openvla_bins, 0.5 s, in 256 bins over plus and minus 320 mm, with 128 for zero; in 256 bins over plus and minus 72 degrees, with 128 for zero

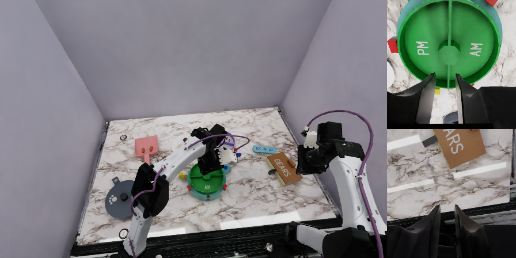R 428 162 743, 6 28 96, 100 5 -7, 20. L 55 185 840, 25 61 75, 8 76 -64, 27. Camera 882, -2 -65 -76

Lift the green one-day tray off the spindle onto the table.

128 128 128 128 128 128 50 128 128 128 128 128 128 67
